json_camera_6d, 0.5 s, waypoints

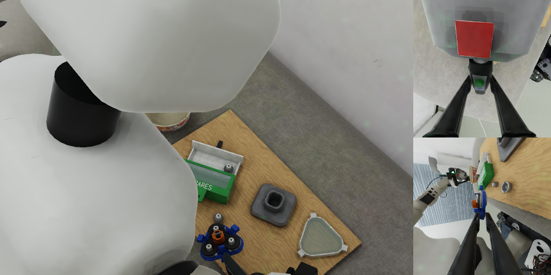R 35 189 744, -40 -52 75, 20 75 63, 7. L -134 -124 991, 34 62 71, -60 72 -35, 31. Camera 819, 0 -56 -83
{"right": {"position": [0.035, 0.189, 0.744], "rotation": [0.894, -0.405, 0.193, 0.204, 0.750, 0.629], "gripper": 0.007}, "left": {"position": [-0.134, -0.124, 0.991], "rotation": [0.728, 0.309, -0.612, -0.597, 0.724, -0.345], "gripper": 0.031}}

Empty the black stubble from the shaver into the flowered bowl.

{"right": {"position": [0.035, 0.190, 0.744], "rotation": [0.894, -0.405, 0.193, 0.205, 0.751, 0.628], "gripper": 0.000}, "left": {"position": [-0.137, -0.120, 0.995], "rotation": [0.737, 0.317, -0.597, -0.598, 0.717, -0.358], "gripper": 0.000}}
